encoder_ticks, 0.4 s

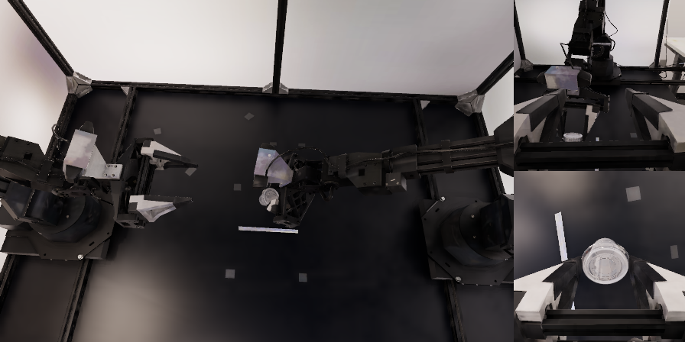R joints -7 13 25 -2 23 2, 62 -2 77, 6 49 -87, 99 -13 0, 45. L joints -1 -40 72 -3 -33 1, 6 145 280, 1 -100 2, -100 -1 2, 60. Camera -202 17 782, 42 2 -91, 6 -100 0
1964,2192,2332,2027,2312,2073,45,2039,1593,2868,2019,1670,2060,60

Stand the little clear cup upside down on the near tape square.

1986,2145,2455,1967,2091,2129,41,2033,1820,2881,2023,1432,2056,60
